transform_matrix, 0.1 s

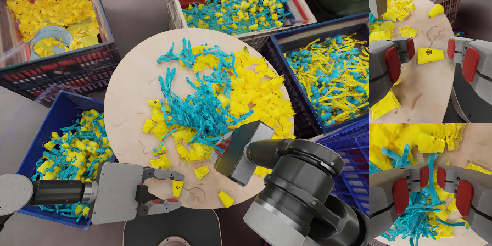R 465 -173 47, 15 0 -99, -79 59 -13, 23. L 341 -21 28, -9 -81 -58, -97 20 -14, 70. Camera 393 9 668, 27 -10 -96, -7 -99 9
right matrix: -0.588 -0.794 0.154 0.465 -0.804 0.595 -0.003 -0.173 -0.089 -0.126 -0.988 0.047; gripper: 0.023
left matrix: -0.231 -0.969 -0.089 0.341 -0.545 0.205 -0.813 -0.021 0.806 -0.139 -0.575 0.028; gripper: 0.070

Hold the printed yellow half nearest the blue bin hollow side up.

right matrix: -0.586 -0.794 0.162 0.467 -0.806 0.592 -0.007 -0.175 -0.090 -0.135 -0.987 0.047
left matrix: -0.231 -0.969 -0.089 0.341 -0.545 0.205 -0.813 -0.021 0.806 -0.139 -0.575 0.029
